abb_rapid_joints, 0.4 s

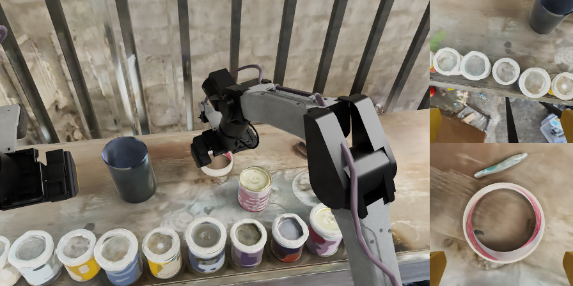R joints 15 126 103 -46 1 2, 492 -81 65, 35 8 -93, 22 -98 0, 93. L joints 14 76 97 -83 7 12, 271 259 304, 47 1 -88, 1 -100 0, 94. Camera -73 84 679, 69 -18 -70, -26 -97 0
T_ROB_R: MoveAbsJ [14.9,125.9,102.8,-46.2,1.2,2.3], vmax, fine, tool0;
T_ROB_R: g_MoveTo 93.2;
T_ROB_L: MoveAbsJ [14.0,76.1,96.6,-83.3,6.5,12.0], vmax, fine, tool0;
T_ROB_L: g_MoveTo 93.6;

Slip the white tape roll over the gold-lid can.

T_ROB_R: MoveAbsJ [14.9,129.0,103.7,-44.0,1.2,2.3], vmax, fine, tool0;
T_ROB_R: g_MoveTo 94.0;
T_ROB_L: g_MoveTo 94.0;
